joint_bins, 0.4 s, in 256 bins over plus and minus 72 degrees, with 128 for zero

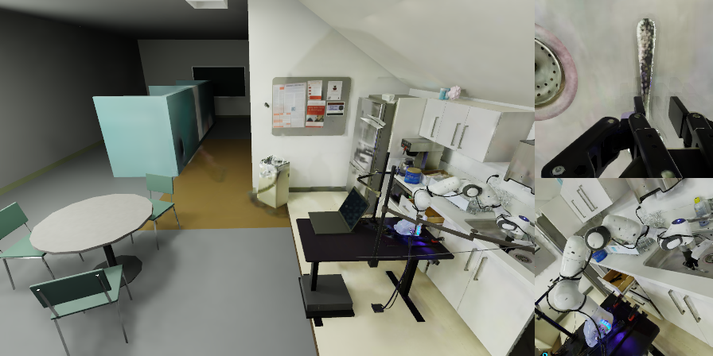R joints -17 52 -7 -88 16 139 -117, 640 -264 631, 2 7 -100, -99 15 -1, 29. Camera -1380 -1827 2036, 4 91 -41, 100 -4 0

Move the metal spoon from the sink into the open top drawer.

128 131 128 130 128 129 128 86
